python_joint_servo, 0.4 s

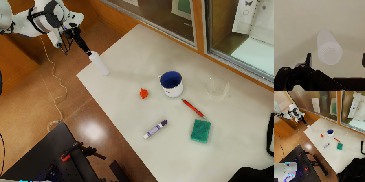R joints 18 41 23 -94 -18 131 56, 546 421 190, -1 3 -100, 18 98 2, 87. Camera 411 -416 730, 18 60 -78, 69 -64 -34
arm.servo_j([0.307, 0.707, 0.400, -1.648, -0.318, 2.295, 0.983])
arm.gripper.move(0.087)

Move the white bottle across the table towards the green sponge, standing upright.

arm.servo_j([0.326, 0.720, 0.383, -1.614, -0.339, 2.262, 1.005])
